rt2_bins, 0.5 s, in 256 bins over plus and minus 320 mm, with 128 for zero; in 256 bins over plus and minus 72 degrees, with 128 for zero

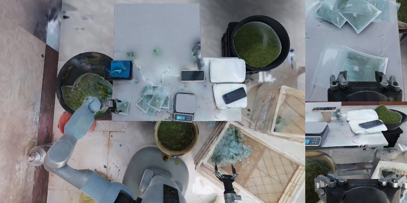R 297 -336 133, 78 20 -59, 26 -97 1, 104. L 414 468 27, 18 -39 -91, -91 -42 0, 65. Camera 420 199 1253, 9 5 -99, 35 -94 -1

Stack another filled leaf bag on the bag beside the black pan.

0 128 128 128 128 128 128 0 128 128 126 129 128 128 35
